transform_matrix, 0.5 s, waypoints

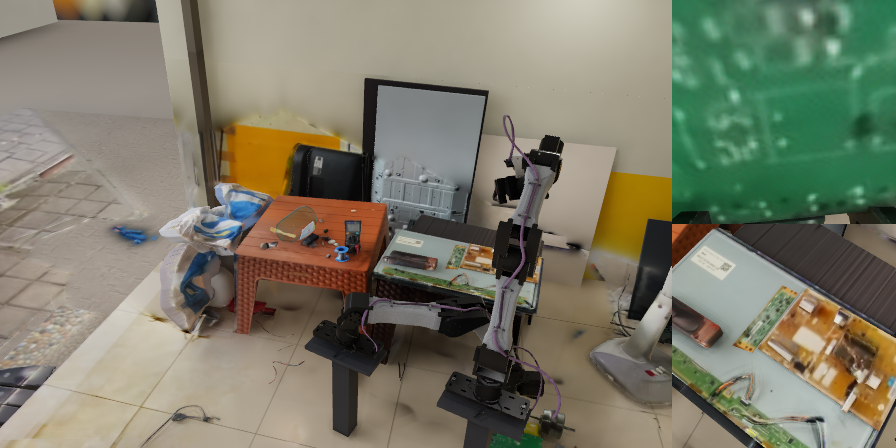R 392 -93 351, 54 52 -67, 69 -72 0, 89. L 230 -203 -337, 2 3 -100, -7 100 3, 47. Camera -1042 -399 1039, 74 45 -49, 52 -85 0
right matrix: 0.479 0.693 0.539 0.392 0.462 -0.721 0.516 -0.093 0.746 0.002 -0.665 0.351; gripper: 0.089
left matrix: -0.998 -0.068 0.018 0.230 -0.067 0.997 0.035 -0.203 -0.020 0.034 -0.999 -0.337; gripper: 0.047

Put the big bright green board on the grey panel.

right matrix: 0.480 0.691 0.540 0.392 0.462 -0.723 0.514 -0.093 0.746 0.002 -0.666 0.351; gripper: 0.090
left matrix: -0.997 -0.075 0.032 0.229 -0.075 0.997 0.014 -0.211 -0.033 0.012 -0.999 -0.333
